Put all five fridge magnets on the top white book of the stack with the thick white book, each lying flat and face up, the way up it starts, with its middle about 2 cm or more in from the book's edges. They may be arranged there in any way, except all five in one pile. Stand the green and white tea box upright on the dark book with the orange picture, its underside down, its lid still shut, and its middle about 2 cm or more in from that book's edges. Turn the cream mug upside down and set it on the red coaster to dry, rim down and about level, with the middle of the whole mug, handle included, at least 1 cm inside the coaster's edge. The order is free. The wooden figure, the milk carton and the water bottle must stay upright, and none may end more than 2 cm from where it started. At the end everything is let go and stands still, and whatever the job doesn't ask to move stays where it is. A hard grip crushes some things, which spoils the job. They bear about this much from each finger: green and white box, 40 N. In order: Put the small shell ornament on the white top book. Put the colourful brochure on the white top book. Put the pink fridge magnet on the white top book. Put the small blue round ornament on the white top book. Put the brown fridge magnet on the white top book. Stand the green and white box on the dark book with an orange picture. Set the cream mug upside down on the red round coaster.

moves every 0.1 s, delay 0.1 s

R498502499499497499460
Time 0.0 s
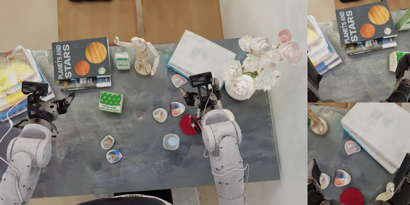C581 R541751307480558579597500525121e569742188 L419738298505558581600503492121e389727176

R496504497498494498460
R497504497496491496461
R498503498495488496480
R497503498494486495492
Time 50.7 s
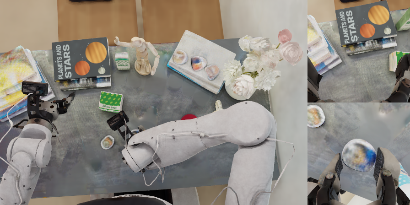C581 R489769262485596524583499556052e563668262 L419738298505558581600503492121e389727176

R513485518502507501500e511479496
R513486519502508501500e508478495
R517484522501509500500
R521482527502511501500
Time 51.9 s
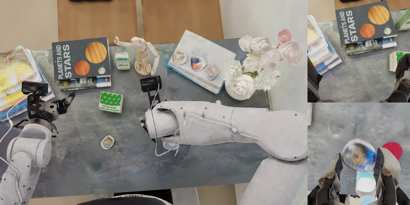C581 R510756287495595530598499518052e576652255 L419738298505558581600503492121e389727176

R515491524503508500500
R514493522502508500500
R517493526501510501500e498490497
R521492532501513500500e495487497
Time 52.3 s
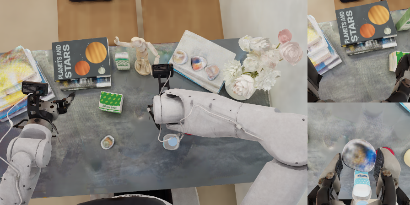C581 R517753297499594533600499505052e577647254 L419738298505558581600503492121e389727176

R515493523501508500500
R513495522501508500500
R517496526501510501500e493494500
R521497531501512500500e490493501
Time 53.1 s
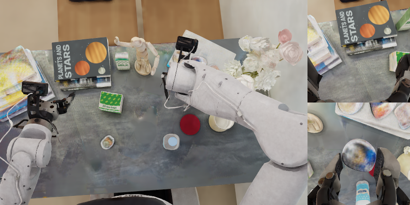C581 R532751317509594533597500476052e572644254 L419738298505558581600503492121e389727176

R515500522501508499500
R513502522501507500500
R517506523500509501500
R522507528500512500500e486510508
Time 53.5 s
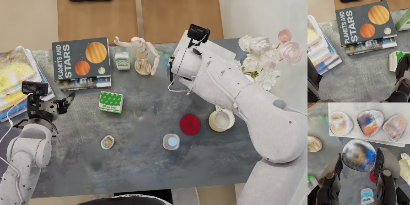C581 R539751328513593533593500463052e568646256 L419738298505558581600503492121e389727176

R515505519500508500500e485505506
R514507520501507500500
R518511522501509500500
R522514525501510500500
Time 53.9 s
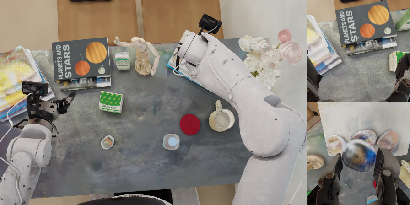C581 R547754337518593532587500451052e565650259 L419738298505558581600503492121e389727176

R514511516500507500500
R515515514500505500500
R517521515500504501500e488523507
R521525516500504500500e487529507
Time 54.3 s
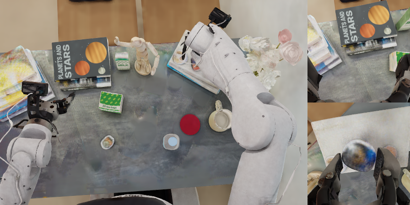C581 R554758343520593531583501444052e562657261 L419738298505558581600503492121e389727176

R514517511
R508517506
R505519503
R505520500
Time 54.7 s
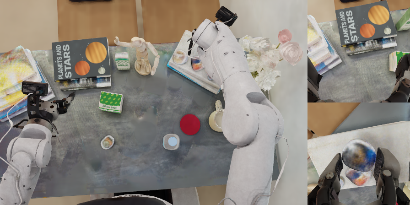C581 R560766348521593530581501441052e560666263 L419738298505558581600503492121e389727176

R503517500
R502513501
R501511500
R500510499
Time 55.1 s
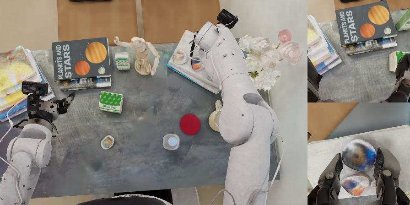C581 R562771348521593530581500441052e559671263 L419738298505558581600503492121e389727176

R499509499
R499509500
R499509500
R499507499
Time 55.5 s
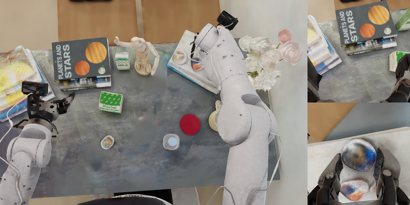C581 R563774348521593530581501441052e559673263 L419738298505558581600503492121e389727176

R498504499
R498502500
R498502500
R497502499
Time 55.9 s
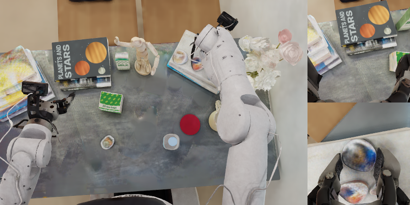C581 R563775348521593530581500441052e559674263 L419738298505558581600503492121e389727176

R497502499
R498501500
hold
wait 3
R499500500500501500514
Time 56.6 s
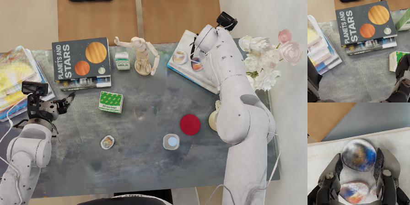C581 R563775348521593530581500442052e559675263 L419738298505558581600503492121e389727176

R499500500500501500512
R500500499500500500509
hold
hold
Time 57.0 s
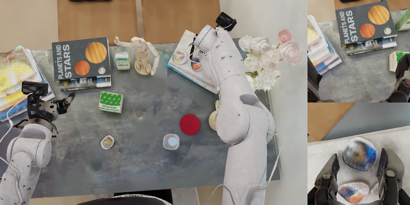C581 R562776347521593530581500442063e559675263 L419738298505558581600503492121e389727176

R501498502
R501499501
R497490502
R494480504
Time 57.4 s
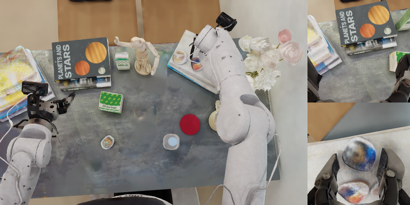C581 R562775347521593530581500442064e559674263 L419738298505558581600503492121e389727176

R487467504500496501500
R481460503499492501500
R474452499499488502540
R470448496500485502540
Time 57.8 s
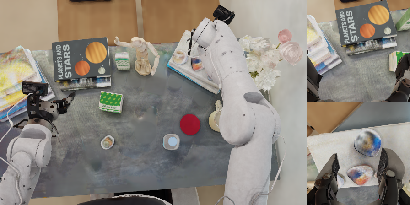C581 R555760348516594531586501450075e559662262 L419738298505558581600503492121e389727176

R466449489499482503532
R465451484499481503513e512459486
R464455479499481503500e514463484
R460458476499481505500
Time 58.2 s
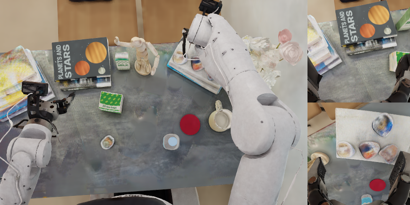C581 R541741342504595532596505473107e561645257 L419738298505558581600503492121e389727176

R461463473498480504500
R463466471498480503500
R468474473499482503500
R472480475500484503500e510486489
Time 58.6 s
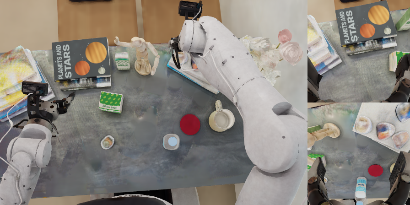C581 R526728331491595529600510501107e564635251 L419738298505558581600503492121e389727176

R477485478499487502500e510491492
R475488477498486503500
R474489476499485502500
R478491478499487502500
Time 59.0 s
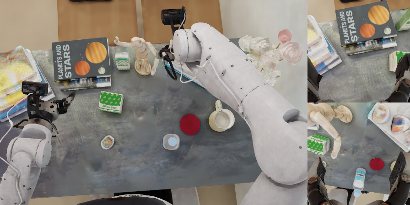C581 R516723322482595525597513520107e566630248 L419738298505558581600503492121e389727176

R476493477499486502500
R475496475499485502500
R478497478499487502500e505500499
R478500478499487502500e505503501
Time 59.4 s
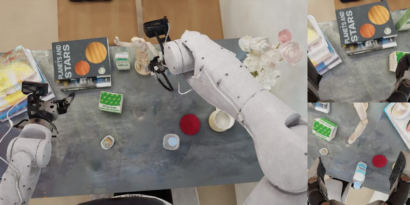C581 R507721313475595520591516538107e567628246 L419738298505558581600503492121e389727176

R475503476498485503500
R479505477498487502500
R479508479499487501500
R475511477499484502500
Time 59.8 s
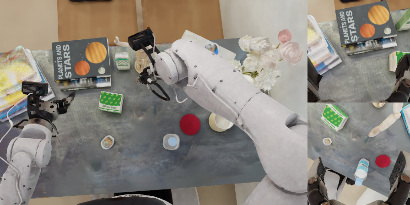C581 R499721306469594515583519552107e567629246 L419738298505558581600503492121e389727176

R478511481498487502500e497509508
R480514483498487502500e497512510
R476517481498485502500
R480516483498488502500
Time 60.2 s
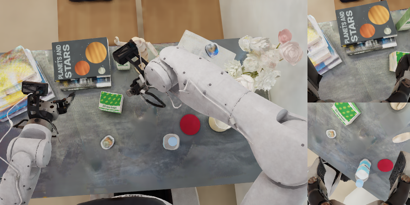C581 R489726297464593505569523569107e565632250 L419738298505558581600503492121e389727176

R479519486499488502500
R478523487499485502500
R479522487498487501500
R480524491498488501500e488522514
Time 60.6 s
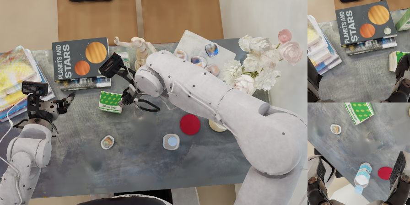C581 R481734292461592497555526580107e560638254 L419738298505558581600503492121e389727176

R478527492499486502500e487527515
R479529490498487502500
R480530493498488502500
R480532497499488502500
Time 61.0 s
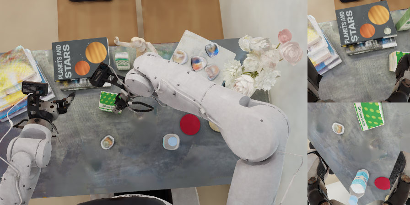C581 R474742290460591489540528587107e554646258 L419738298505558581600503492121e389727176

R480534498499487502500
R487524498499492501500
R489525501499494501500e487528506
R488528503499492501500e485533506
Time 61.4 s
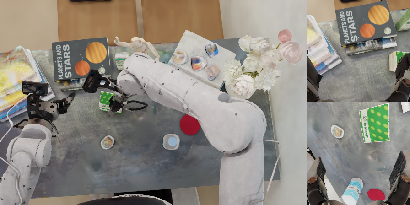C581 R467753290459590483525529592107e546657262 L419738298505558581600503492121e389727176

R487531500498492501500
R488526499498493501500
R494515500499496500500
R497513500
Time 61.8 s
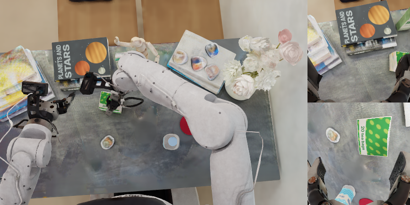C581 R462762291459589477516532594107e540667263 L419738298505558581600503492121e389727176

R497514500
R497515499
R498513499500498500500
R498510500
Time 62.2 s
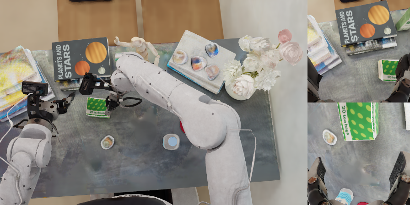C581 R461766291460589477515531594107e538670262 L419738298505558581600503492121e389727176

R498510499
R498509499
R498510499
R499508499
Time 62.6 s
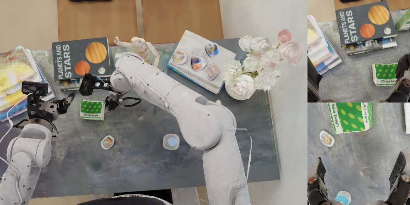C581 R460769292460589477515531594107e536673262 L419738298505558581600503492121e389727176

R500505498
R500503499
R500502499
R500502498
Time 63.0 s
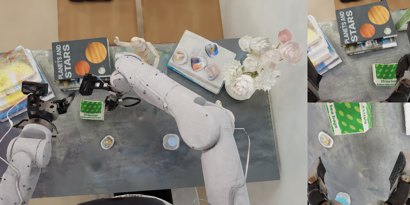C581 R460770292460589477515531594107e535674262 L419738298505558581600503492121e389727176

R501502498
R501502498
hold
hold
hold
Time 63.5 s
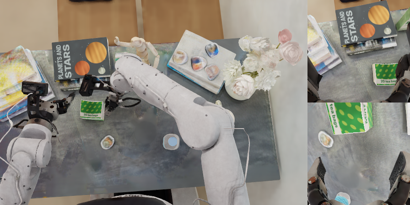C581 R460771291460589477515531594107e536673262 L419738298505558581600503492121e389727176

hold
R504500492501502500462
R507500484502504499462
R510501474504507498473
R509502469506510498492
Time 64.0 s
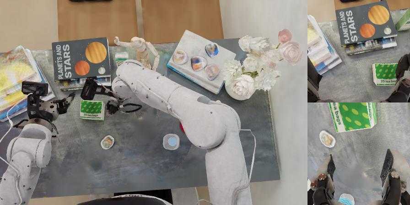C581 R462772286460590483522528594070e540670263 L419738298505558581600503492121e389727176

R507501475503505498500
R503503475503505498500e511496501
R501507474506510498500e511499501
R498507465504509499500
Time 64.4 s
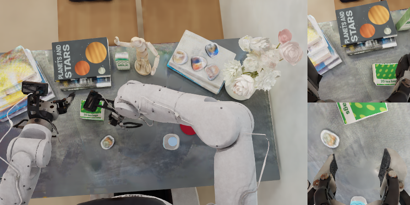C581 R464774278461592493532521592070e544665263 L419738298505558581600503492121e389727176

R496510464504509498500
R494512467505511498500
R493512465504508498500
R492512470503507498500
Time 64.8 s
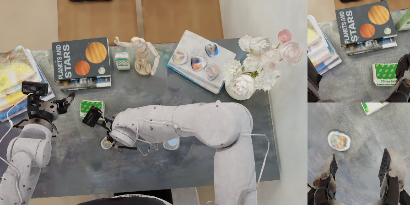C581 R463778266464593506546512588070e544667263 L419738298505558581600503492121e389727176

R492511476504508498500e491522500
R492510479503507499500e492522499
R492508481501505500500
R495505488501503499500
